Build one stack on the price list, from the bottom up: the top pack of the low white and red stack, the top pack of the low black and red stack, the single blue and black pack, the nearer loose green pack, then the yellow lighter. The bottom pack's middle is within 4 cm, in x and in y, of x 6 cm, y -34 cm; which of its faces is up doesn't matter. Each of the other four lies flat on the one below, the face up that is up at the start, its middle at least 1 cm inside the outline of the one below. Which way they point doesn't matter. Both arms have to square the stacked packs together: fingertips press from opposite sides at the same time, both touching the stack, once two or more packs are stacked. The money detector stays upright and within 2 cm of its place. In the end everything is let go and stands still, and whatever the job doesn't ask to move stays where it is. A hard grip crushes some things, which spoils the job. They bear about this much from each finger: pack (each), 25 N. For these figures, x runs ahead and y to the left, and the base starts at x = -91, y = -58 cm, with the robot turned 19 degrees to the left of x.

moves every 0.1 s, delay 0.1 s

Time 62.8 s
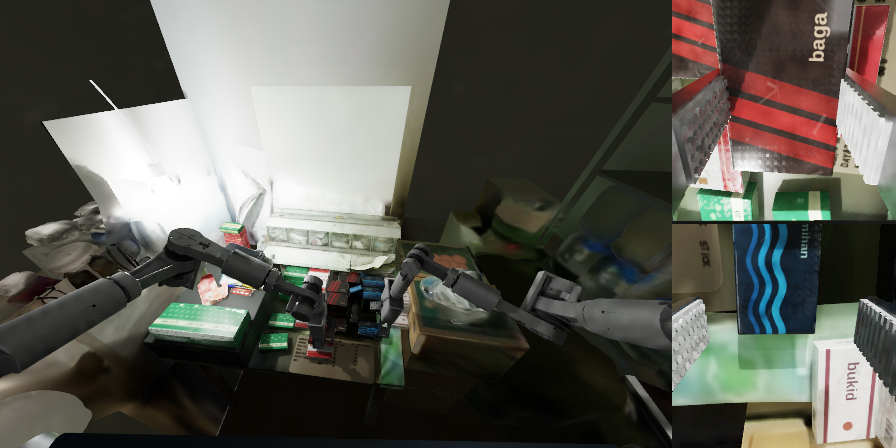C535 R536685354487599509516493598070e611608311 L486685343501599513491513401049e418575336 E500536

R494512501500501500500 L499504490
R494513501 L499504490
R494512501 L499504490
R495510500500501500500 L499504492
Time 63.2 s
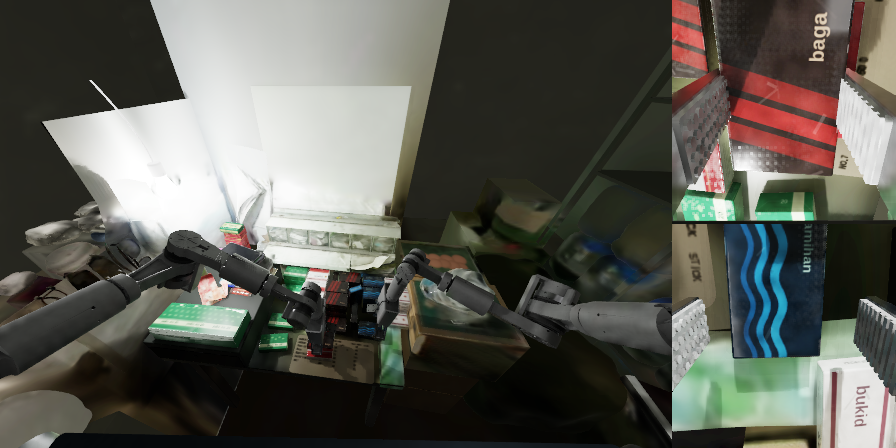C535 R534691354487599509517493598070e608609310 L485687339501599513491513401049e417577336 E500536

R496511500 L500506495
R497513501 L500509496
R498510500 L500507497
R499507500 L499505499
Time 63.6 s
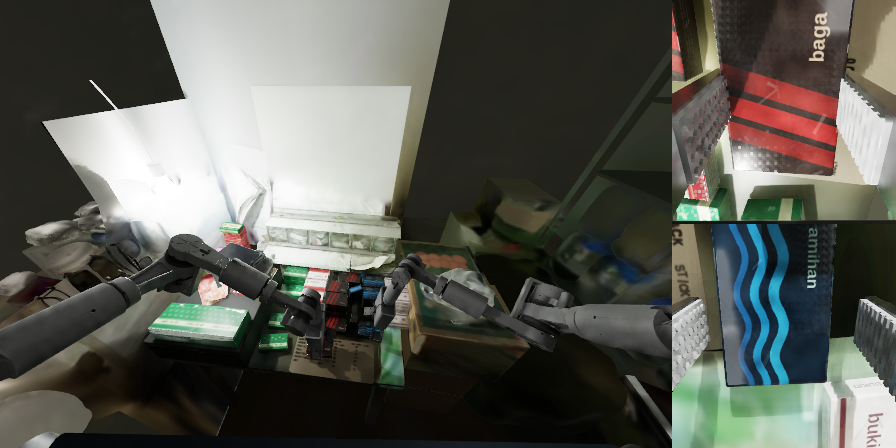C535 R532695355487599509518493598070e606610309 L485689337501599513491513401049e418578335 E500536

R499507500 L500505500
R500504500500500500495 L500503499500500500520
R500501500500500500495 L500501499500500500520
R500501500500500500492 L500500500500500500516
